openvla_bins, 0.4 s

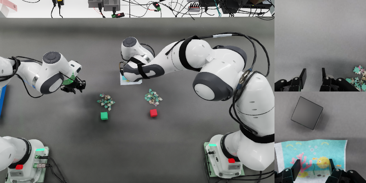R -36 -100 1147, 0 39 92, 100 -4 1, 62. L -354 -2 1027, -1 40 92, 97 -21 10, 36. Camera 1024, 2 -40 -92

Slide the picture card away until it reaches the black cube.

128 124 130 128 128 128 178 128 128 128 128 128 128 102
